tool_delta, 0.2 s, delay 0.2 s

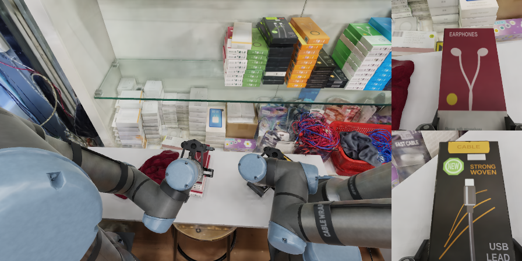R 263 750 403, 39 85 35, 66 0 -75, 88. L -10 710 423, 11 84 54, 98 0 -20, 65. Camera 773, -1 75 66, 100 2 0

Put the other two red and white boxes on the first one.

R500500500 L487503505500500500460
